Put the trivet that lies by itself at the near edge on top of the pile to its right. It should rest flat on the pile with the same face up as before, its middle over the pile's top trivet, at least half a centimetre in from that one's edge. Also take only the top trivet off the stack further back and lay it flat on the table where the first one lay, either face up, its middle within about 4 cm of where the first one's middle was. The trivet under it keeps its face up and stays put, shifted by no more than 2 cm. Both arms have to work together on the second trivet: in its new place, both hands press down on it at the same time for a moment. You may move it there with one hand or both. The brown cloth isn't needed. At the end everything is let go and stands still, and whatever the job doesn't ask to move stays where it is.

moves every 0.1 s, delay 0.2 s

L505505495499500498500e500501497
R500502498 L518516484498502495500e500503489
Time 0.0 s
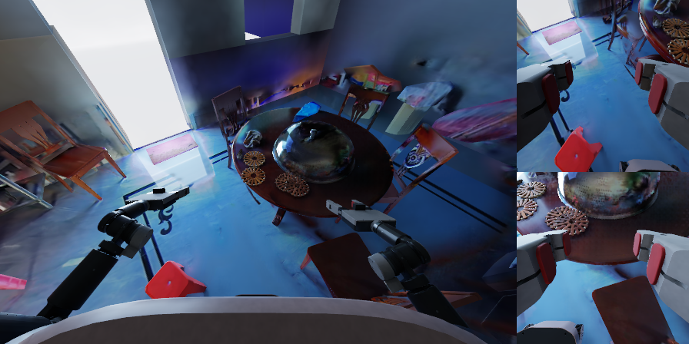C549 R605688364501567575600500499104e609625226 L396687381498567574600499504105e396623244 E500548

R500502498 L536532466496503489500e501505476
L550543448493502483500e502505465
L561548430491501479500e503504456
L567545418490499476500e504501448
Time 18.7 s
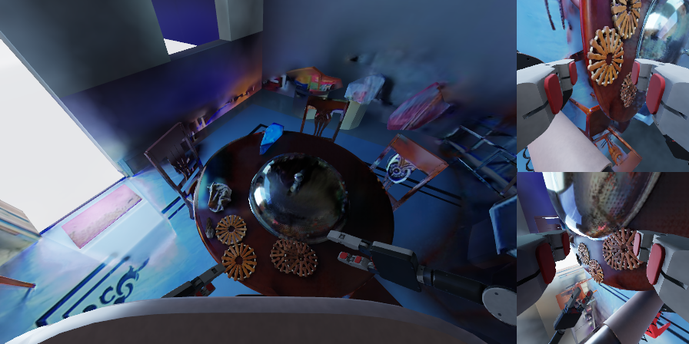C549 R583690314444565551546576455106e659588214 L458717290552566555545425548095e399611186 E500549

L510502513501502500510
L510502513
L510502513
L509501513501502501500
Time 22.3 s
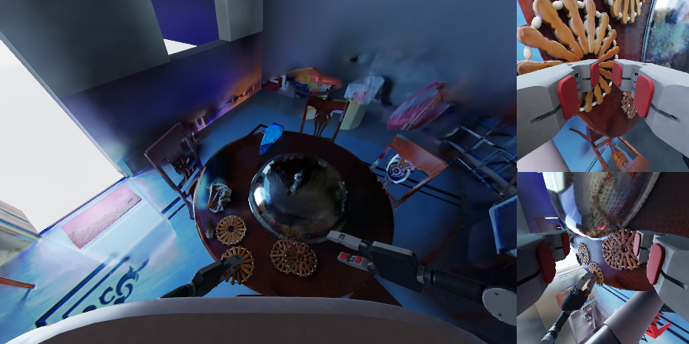C549 R583690314444565551546576455106e659588214 L479732309555567550550426544029e409624212 E500548

L497498498
L500493502
L502488505
L501489505
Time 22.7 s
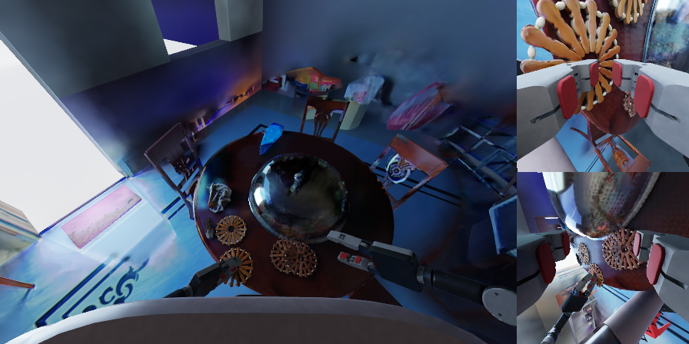C549 R583690314444565551546576455106e659588214 L477732306555567549550426545030e408623210 E500548

L500491504
L500491503
L500494503
L500497503
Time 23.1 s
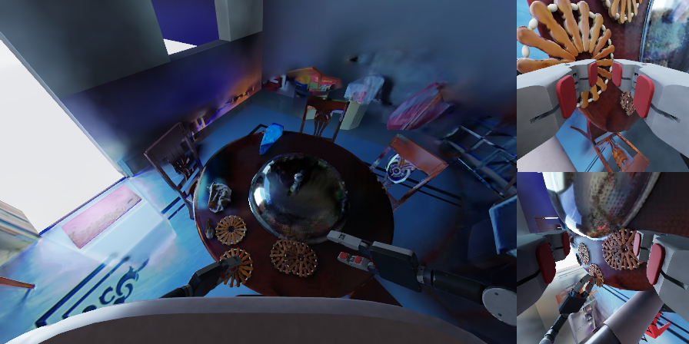C549 R583690314444565551546576455106e659588214 L477728306555567549551426545031e409622208 E500548

L500498503
L500499503
L499499503
L499498503
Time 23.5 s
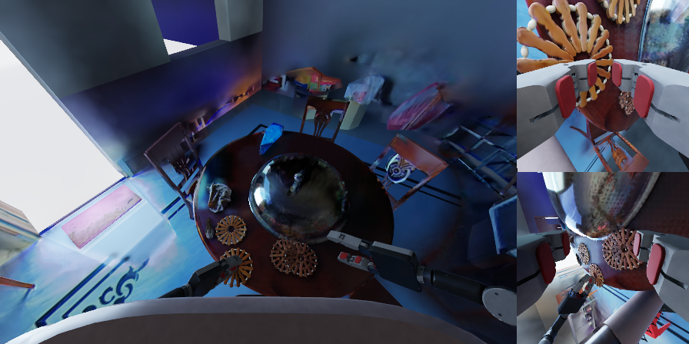C549 R583690314444565551546576455106e659588214 L477727307555567549550426545031e410622207 E500548

L499498503
L500499503
L500499503
L499498503
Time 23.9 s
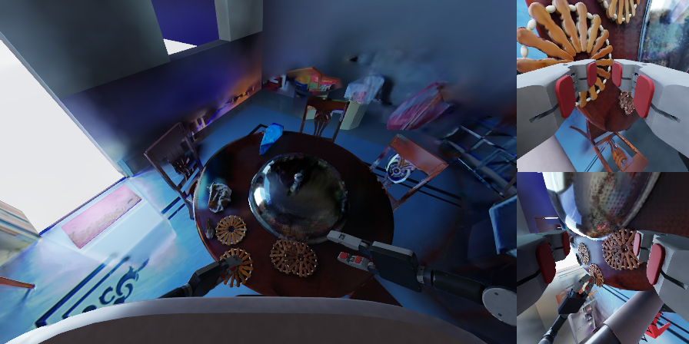C549 R583690314444565551546576455106e659588214 L477727307555567549550426545030e410622207 E500548

L499498503
L500499503
L500499503
L499498503
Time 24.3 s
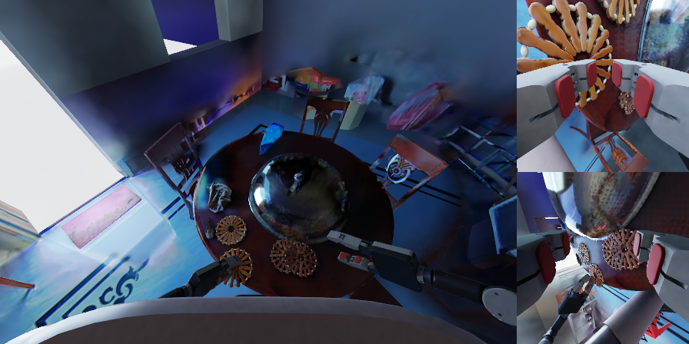C549 R583690314444565551546576455106e659588214 L477727307555567549550426545029e410622207 E500548

L499498503
L499499503
L499499503
L500499503
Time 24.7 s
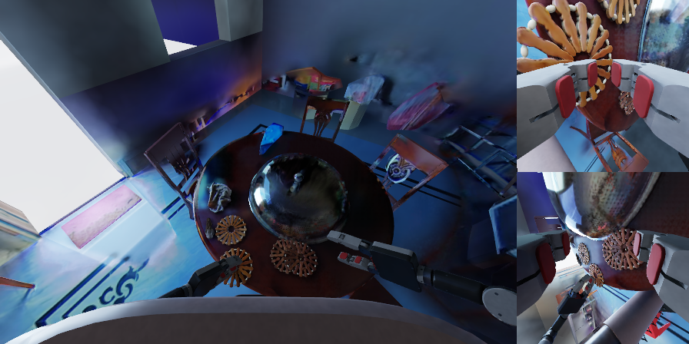C549 R583690314444565551546576455106e659588214 L477727307555567549550426545029e410622207 E500548

L500499503
L499498503
L499498503
L500499503
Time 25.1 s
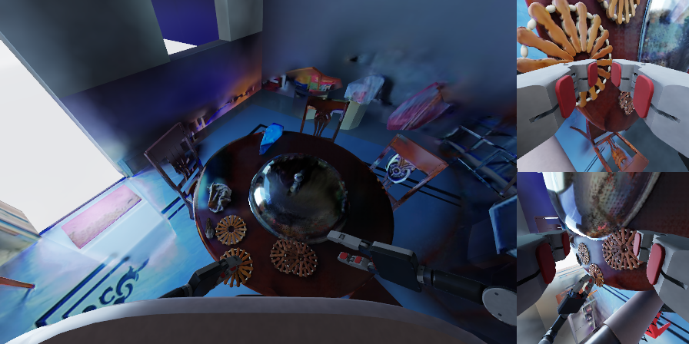C549 R583690314444565551546576455106e659588214 L477727307555567549550426545030e410622207 E500548

L500499503
L499499503
L499498503
L499498503
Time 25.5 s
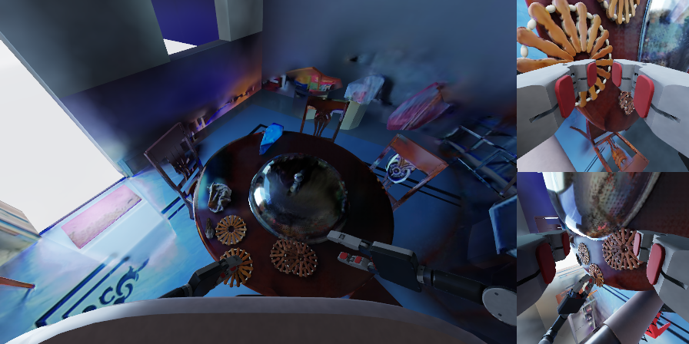C549 R583690314444565551546576455106e659588214 L477727307555567549550426545031e410622207 E500548

L499499503
L500499503
L500498503
L499498503
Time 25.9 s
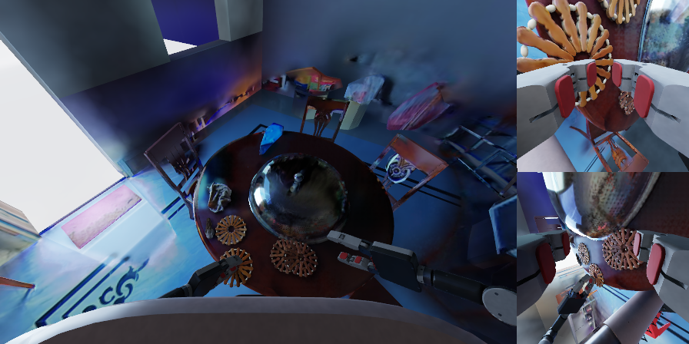C549 R583690314444565551546576455106e659588214 L477727307555567549550426545031e410622207 E500548

L499499503
L500499503
L500498503
L499498503
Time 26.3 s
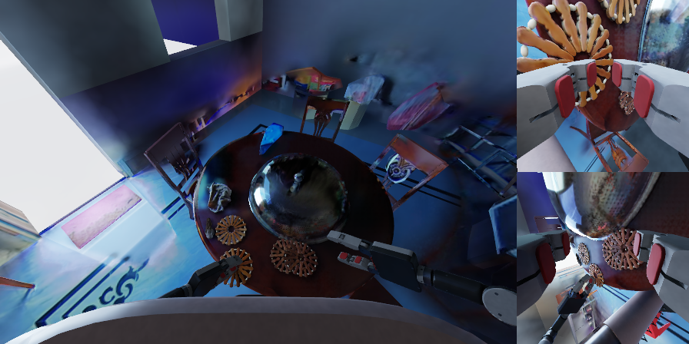C549 R583690314444565551546576455106e659588214 L477727306555567549550426545030e410622207 E500548

L499499504
L500499503
L499498503
L499498503
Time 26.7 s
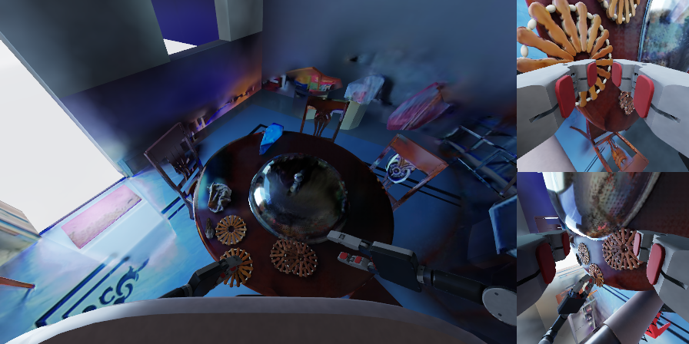C549 R583690314444565551546576455106e659588214 L477727306555567549550426545029e410622207 E500548

L500499503
L496499500
L493498496
L491498493501500500508
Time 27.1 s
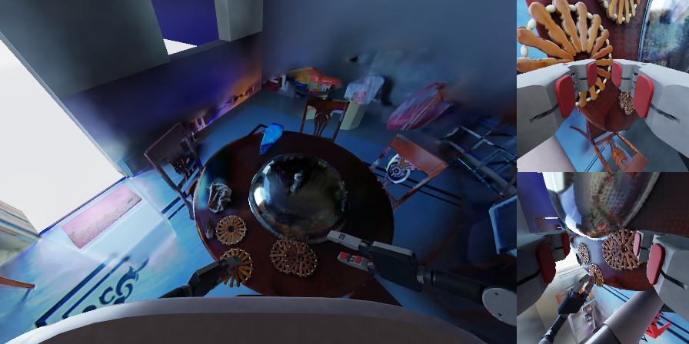C549 R583690314444565551546576455106e659588214 L477727306555567549550426545029e409622207 E500548

L490498492502499500500
L490499492502499500500
L490499491501499500500
L494499495
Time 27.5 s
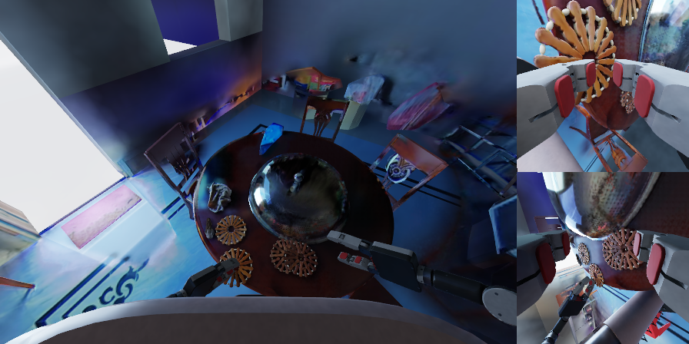C549 R583690314444565551546576455106e659588214 L474727303555567551549425545034e406621203 E500548

L494499496501500500500
L491498494501499500505
L490499491501499500500
L490499492502499500500
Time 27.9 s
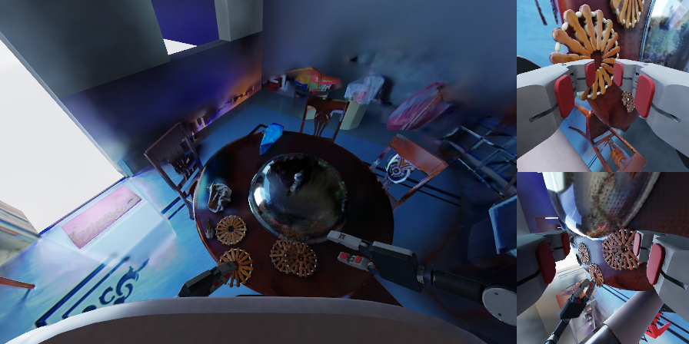C549 R583690314444565551546576455106e659588214 L471727299554566552547425546036e403620200 E500548

L491499493
L492500493501499500506
L491500493501498500506
L491501492501499500500
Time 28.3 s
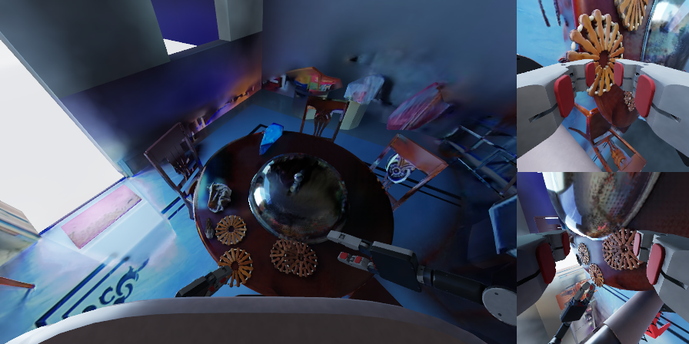C549 R583690314444565551546576455106e659588214 L466726295553565554546424546039e399618196 E500548

L491501492502499499500
L492505493503499499507
L493510494502499499509
L494510496502499499500
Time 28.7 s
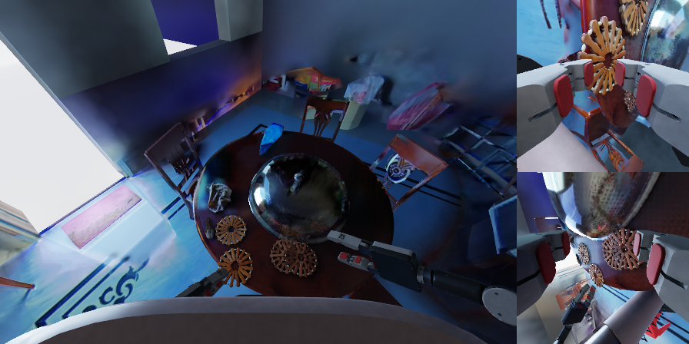C549 R583690314444565551546576455106e659588214 L463727292552563557543423547044e395616195 E500548

L498510501502500499505
L501512503502501499505
L502512505503501499500
L503511507
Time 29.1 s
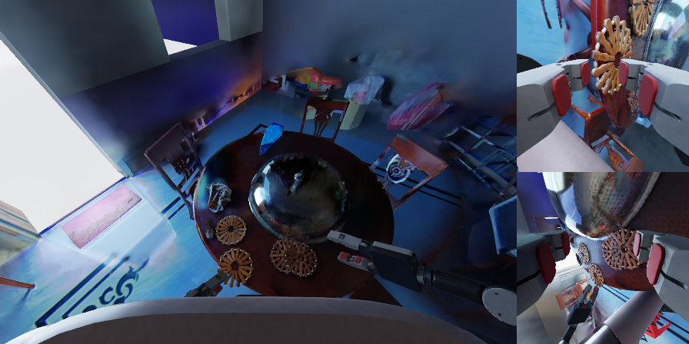C549 R583690314444565551546576455106e659588214 L461732289552561560540421546053e390618199 E500548

L505510510
L505508512
L506507512
L507506513
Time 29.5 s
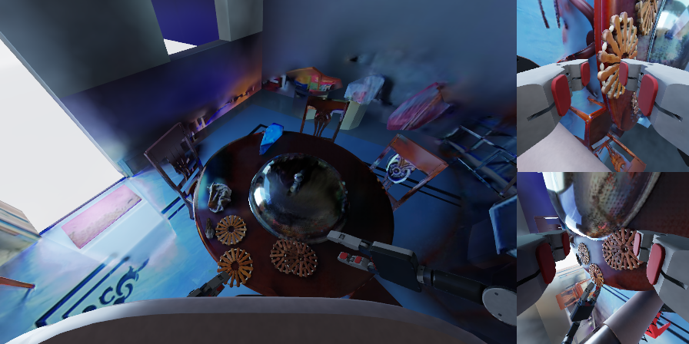C549 R583690314444565551546576455106e659588214 L463737291553560560540420544053e389622207 E500548

L505503511
L503499509501500500488
L503498508501500500488
L504497508501501500491
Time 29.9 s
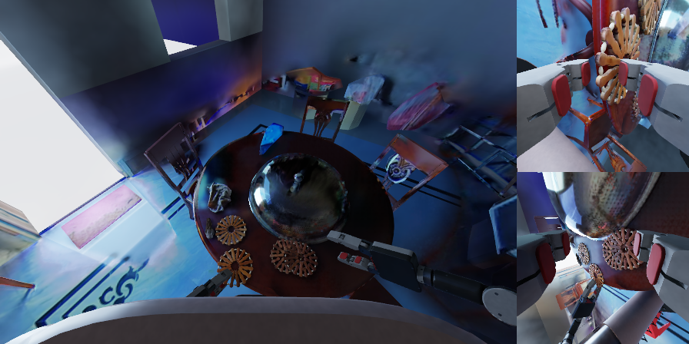C549 R583690314444565551546576455106e659588214 L465740294553560560540420544044e391624212 E500548

L504495508501501500489
L502496506501500501491
L501496506501500501493
L501495506
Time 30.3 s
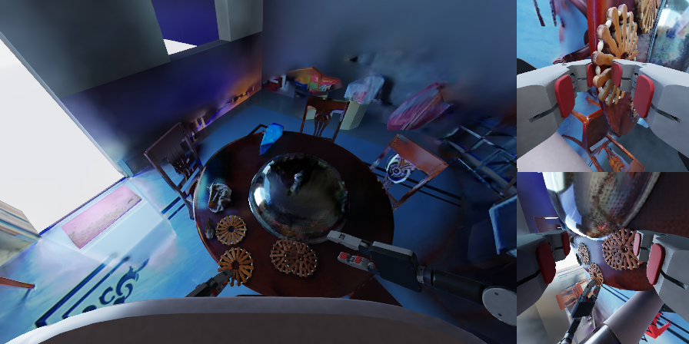C549 R583690314444565551546576455106e659588214 L467738296554559560539419544023e392624212 E500548

L500496504
L500495504502501499496
L499495503503501499500
L499494502503501499500
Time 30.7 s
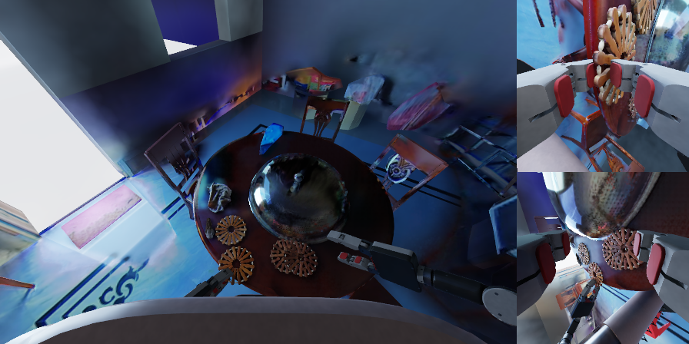C549 R583690314444565551546576455106e659588214 L468737297554559561539419544016e393624211 E500548

L500492503504500498495
L499492502504501498495
L500491503503501498500
L499491503503501499500
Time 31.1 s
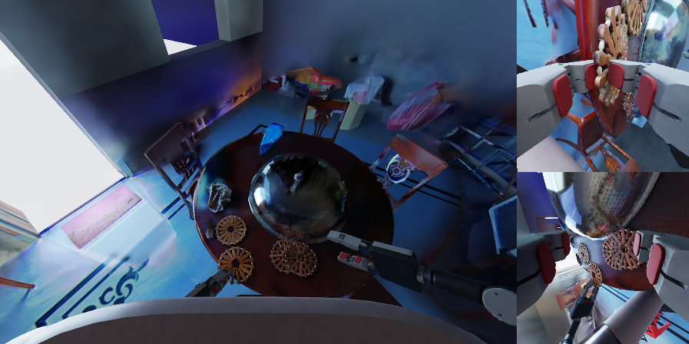C549 R583690314444565551546576455106e659588214 L468734297555554563536416541009e391624213 E500548

L500489503503501499500
L500488503
L500486503502500499500
L500485504
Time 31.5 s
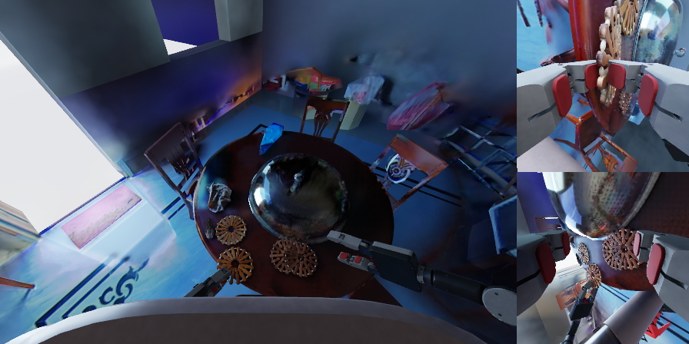C549 R583690314444565551546576455106e659588214 L468731297557551564534414538007e389624213 E500548

L500490503
L500489504
L501487504502501500500
L500486504
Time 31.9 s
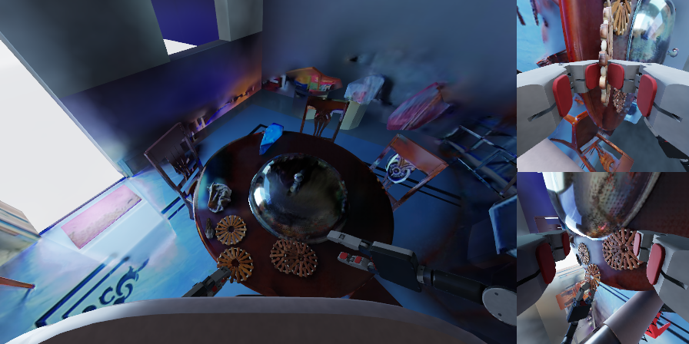C549 R583690314444565551546576455106e659588214 L469726298557550565533413537007e387622209 E500548

L501486504
L502486504502500499500
L501485504
L501486503
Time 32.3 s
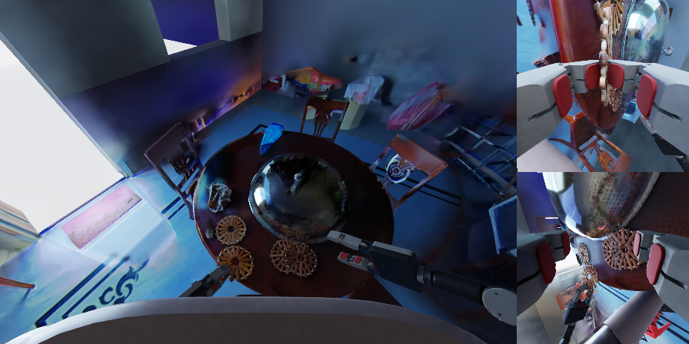C549 R583690314444565551546576455106e659588214 L469720299558548566532413536007e386620204 E500548

L500486504
L501485505502501500500
L501488504
L501489503
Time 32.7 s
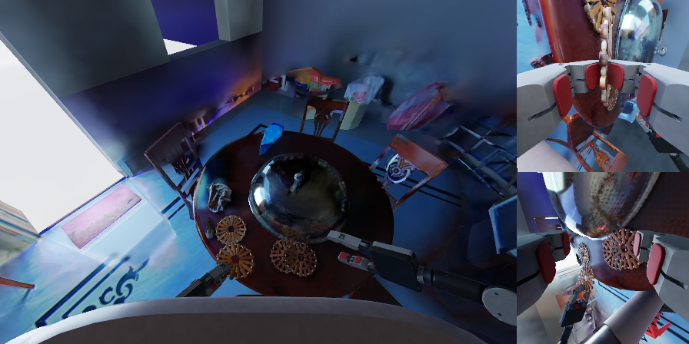C549 R583690314444565551546576455106e659588214 L470714299558547566531412535007e386618201 E500548

L501488503
L500492504
L500497503
L500498502
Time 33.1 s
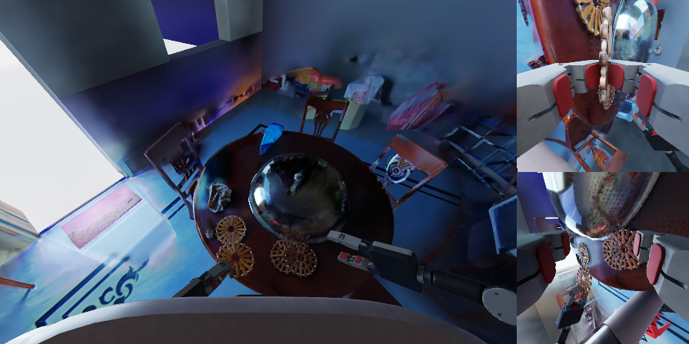C549 R583690314444565551546576455106e659588214 L470710299559547566531412535007e386617198 E500548

L500498502
L500499502
L500499502
L500499503
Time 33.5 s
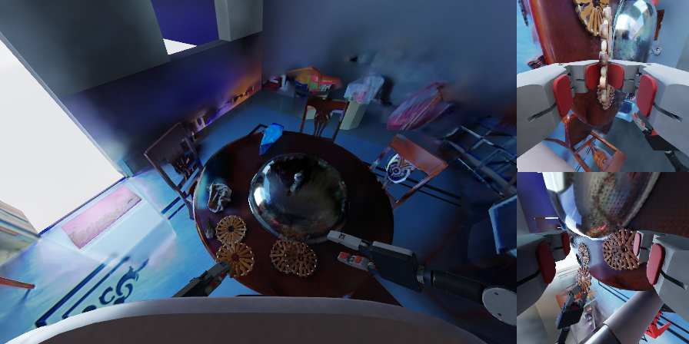C549 R583690314444565551546576455106e659588214 L470710299559547566531412535007e386617197 E500548

L500499503
L500498503
L500498502
L500499502
L500499502
L500499502
L500498503
L500498503
L500499502
L500499502
L500499503
L500498503
L501498502
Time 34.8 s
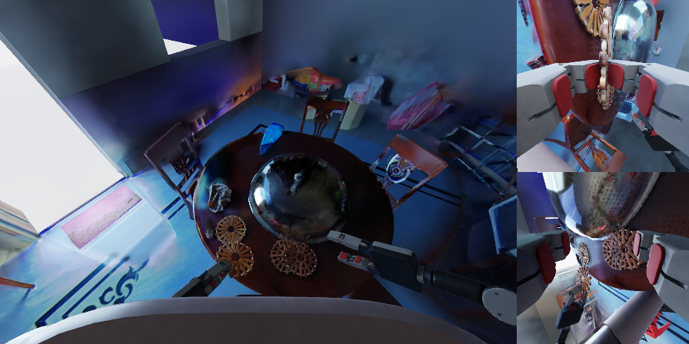C549 R583690314444565551546576455106e659588214 L470710300559547566531412535007e386617197 E500548

L500499502
L500499502
L500499502
L500499503
L500498503
L500498503
L500499502
L500499502
L500498502
L500498503
L506498503501502500500
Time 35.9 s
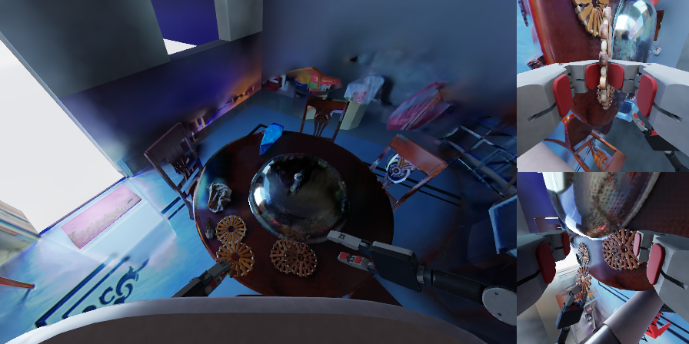C549 R583690314444565551546576455106e659588214 L470710300559547566531412535007e386617197 E500548

L512497503501503500500
L511497503
L511496503501503500500
L512496504501504500500
L514496504501504501500
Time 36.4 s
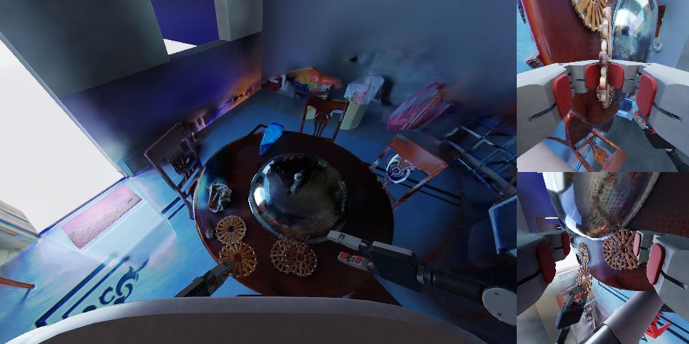C549 R583690314444565551546576455106e659588214 L474710299560547565532412534007e388617198 E500548

L514496504501503501500
L514495504501503500500
L514495504501504500500
L509496504501503500500
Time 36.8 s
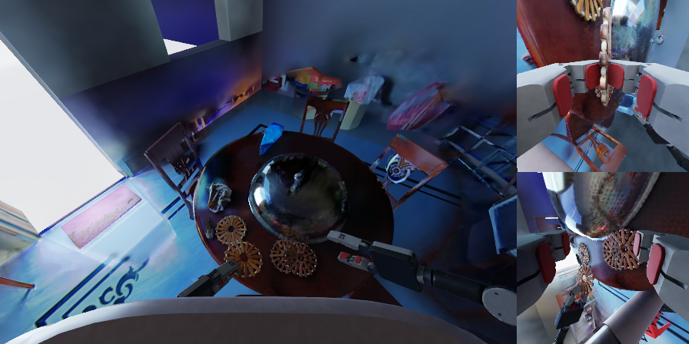C549 R583690314444565551546576455106e659588214 L479709300563547562534412533007e389618199 E500548

L509497504501502501500
L513497503501503501500
L513496503501504500500
L513496503501504500500
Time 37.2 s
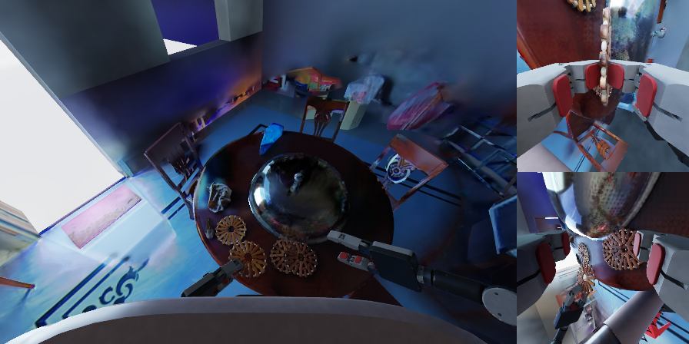C549 R583690314444565551546576455106e659588214 L484708300565547559535412531007e391619201 E500548

L514497504501504500500
L514497504501504501500
L513496504501503501500
L513498503500503500500
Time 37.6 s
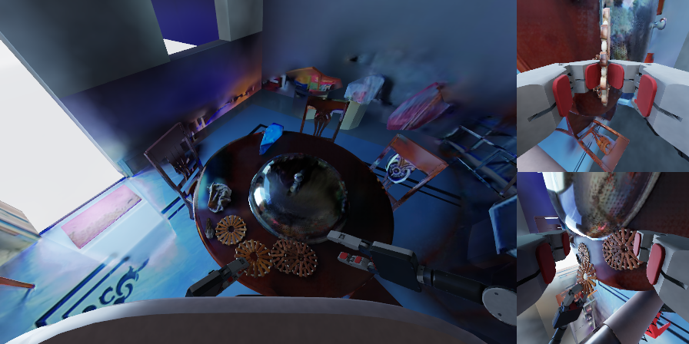C549 R583690314444565551546576455106e659588214 L490707301569547556537412529007e393621203 E500548

L514498504501504500500
L514498504501504501500
L514498504501504501500
L513497505501503500500
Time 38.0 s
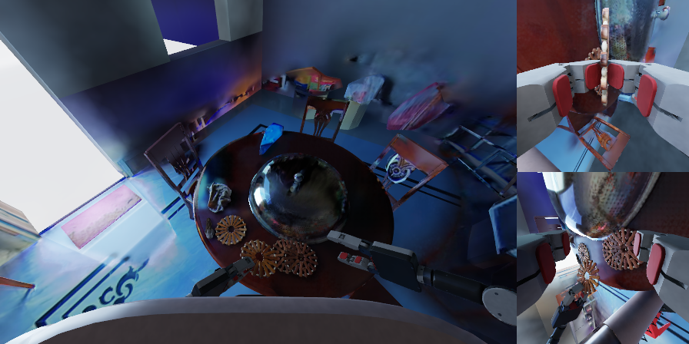C549 R583690314444565551546576455106e659588214 L496706301571547552538412528007e395622206 E500548

L513498504501503500500
L514498503501504500500
L514498504501504501500
L514499504501504501500
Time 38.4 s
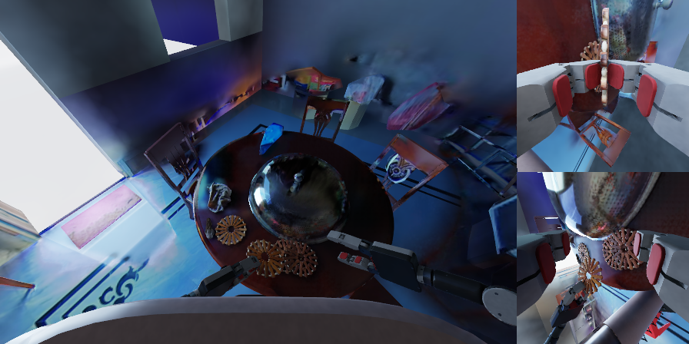C549 R583690314444565551546576455106e659588214 L502706302573547549539412526007e398624209 E500548

L514498504501503500500
L514498504501504500500
L514499504501504500500
L513499504501504501500
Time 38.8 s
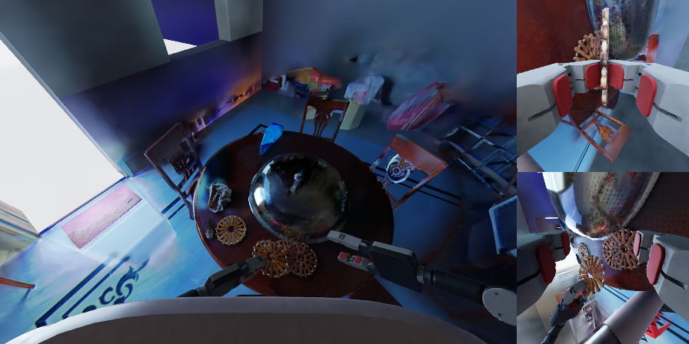C549 R583690314444565551546576455106e659588214 L508706302575548545541412524007e400625213 E500548

L513499503501504501500
L513499504501503500500
L513499504501503500500
L514498504501504501500
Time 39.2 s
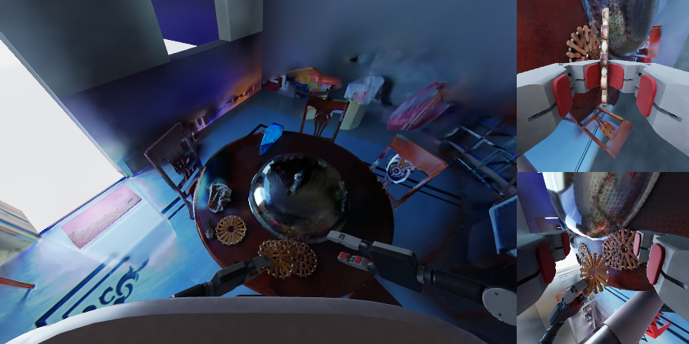C549 R583690314444565551546576455106e659588214 L514707302578548541543412522007e403626218 E500548

L514498504501504501500
L513498504501503500500
L514499503501504500500
L514499504501504500500
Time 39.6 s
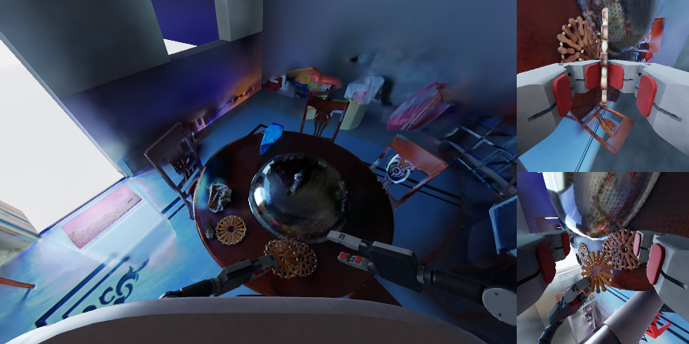C549 R583690314444565551546576455106e659588214 L520707303579548537544412520007e405627222 E500548

L513499505501503500500
L513500504501503501500
L514500504501504501500
L514500505502504500500
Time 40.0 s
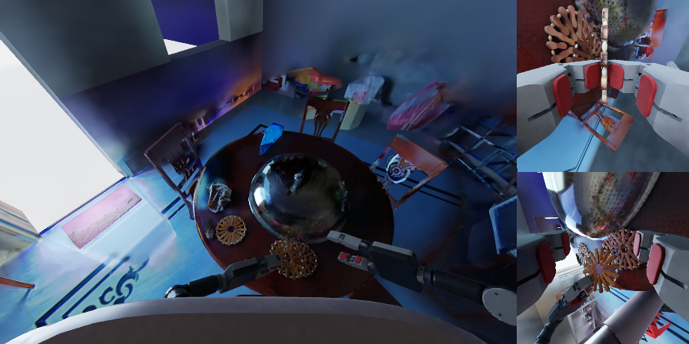C549 R583690314444565551546576455106e659588214 L526707303581548534544412519007e408627228 E500548

L513501504502503501500
L513501504501503501500e509498514
L512503505
L510506506501502501500
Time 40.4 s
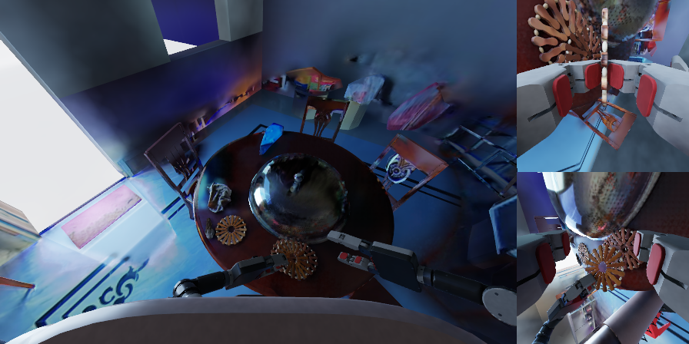C549 R583690314444565551546576455106e659588214 L532708303582549530546413516007e411627234 E500548

L510507505
L510506506
L506503505
L501507503500502502500
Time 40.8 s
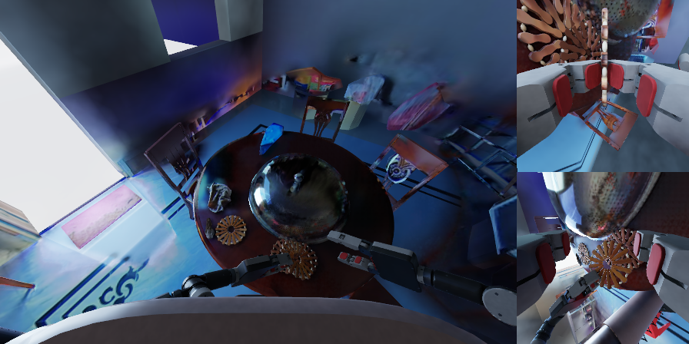C549 R583690314444565551546576455106e659588214 L537711304582549528547413516007e415625241 E500548

L501511504
L502512504501500502500
L501505504e506497506
L499506502500501502507
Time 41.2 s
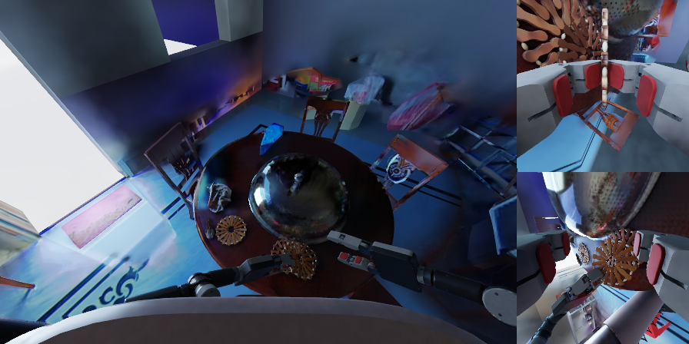C549 R583690314444565551546576455106e659588214 L539714305582550527548414516007e417624248 E500548

L497511502500501503507
L497509503
L498508503500500503509
L498510502500501505509
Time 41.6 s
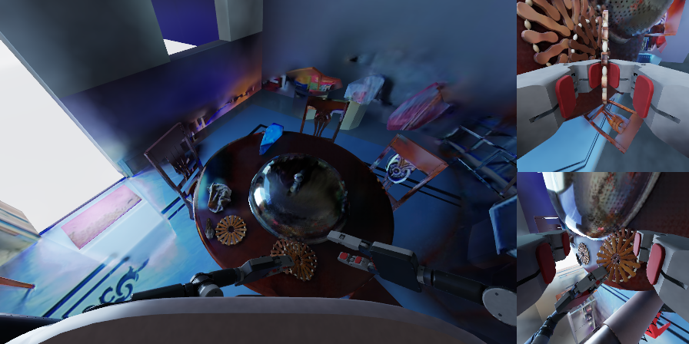C549 R583690314444565551546576455106e659588214 L539718305580553527551415516012e420622250 E500548

L497511504499499505506
L499512503498499505500
L498511502499500505500
L496510502499501505505
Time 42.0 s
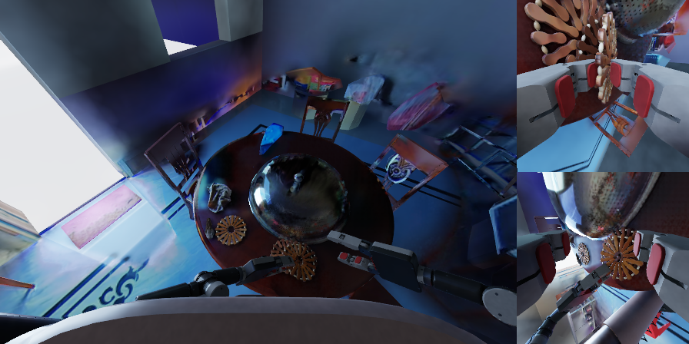C549 R583690314444565551546576455106e659588214 L538723304577559526556419518023e425621249 E500548

L492506500499500503507
L488501500
L485501498501500501505
L485500498501500502507
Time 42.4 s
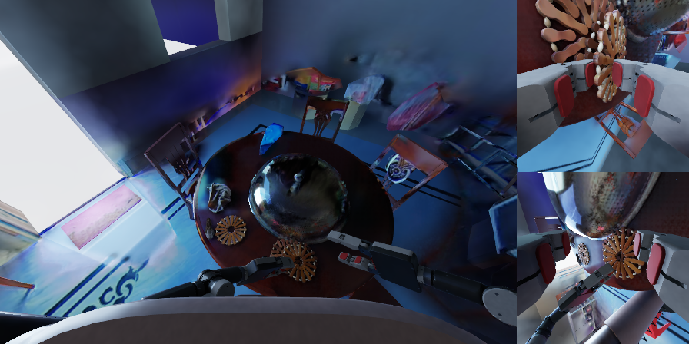C549 R583690314444565551546576455106e659588214 L537726304574563524560422519030e430619247 E500548

L488499499
L488499499500500501507e485507493
L486499498500501501505e482508493
L487498498
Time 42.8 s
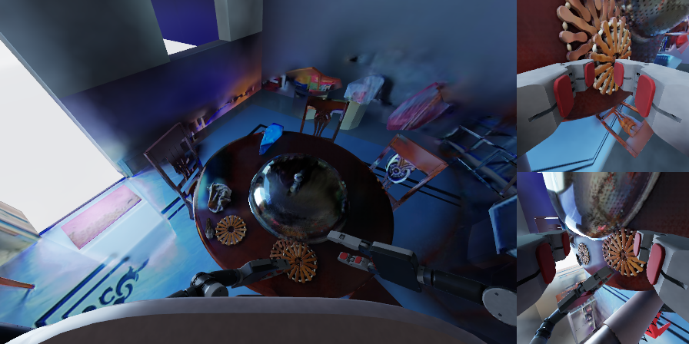C549 R583690314444565551546576455106e659588214 L531726302572564525561423521038e426622239 E500548

L488495499501499501500
L488494499
L488493498500498501500e491503484
L491495500
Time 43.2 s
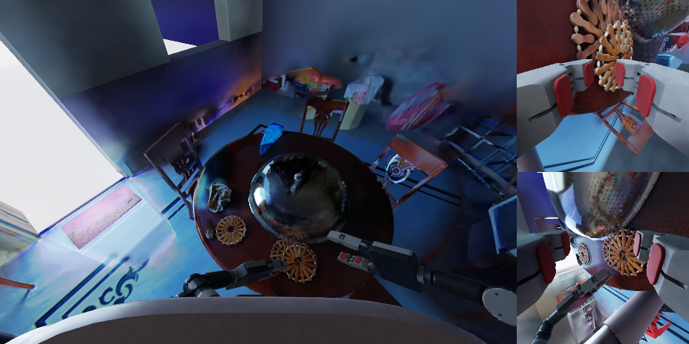C549 R583690314444565551546576455106e659588214 L527725300572565525562424520040e422624235 E500548

L494494499501500501494
L494489501501499502500
L494487501500498502500
L496490502
